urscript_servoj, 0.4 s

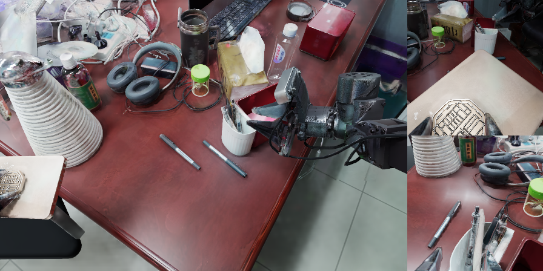R joints 7 102 62 5 -54 -26, 414 -102 143, 34 87 -34, 92 -39 -7, 33. L joints 40 65 52 -79 74 93, 229 280 221, 61 -74 -28, -77 -64 1, 41. Camera 70 -2 587, 56 1 -83, 1 -100 0
servoj([0.1299, 1.7840, 1.0738, 0.0919, -0.9414, -0.4538]) # right
rq_move(158) # right
servoj([0.7001, 1.1377, 0.9087, -1.3744, 1.2857, 1.6154]) # left
rq_move(137) # left

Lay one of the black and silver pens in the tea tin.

servoj([0.2077, 1.6092, 1.0112, -0.2171, -0.6325, -0.5303]) # right
rq_move(138) # right
rq_move(255) # left
